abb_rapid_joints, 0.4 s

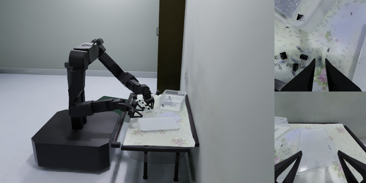R joints 5 5 -1 -106 -4 0 32, 438 -217 105, 93 1 -37, 2 -100 1, 99. L joints 44 0 -67 69 42 82 -68, 491 32 45, 30 14 -94, 41 -91 0, 27. Camera 598 -1754 828, -12 93 -34, 99 12 0
T_ROB_R: MoveAbsJ [5.4,4.6,-0.7,-105.8,-4.0,-0.2,32.3], vmax, fine, tool0;
T_ROB_R: g_MoveTo 99.2;
T_ROB_L: MoveAbsJ [44.0,-0.2,-67.0,69.1,42.1,82.4,-68.0], vmax, fine, tool0;
T_ROB_L: g_MoveTo 27.4;

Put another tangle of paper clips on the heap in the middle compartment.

T_ROB_R: MoveAbsJ [5.6,4.6,-0.8,-105.5,-4.1,-0.1,31.8], vmax, fine, tool0;
T_ROB_L: MoveAbsJ [43.0,-0.1,-66.0,69.0,42.5,81.9,-68.2], vmax, fine, tool0;
T_ROB_L: g_MoveTo 27.6;
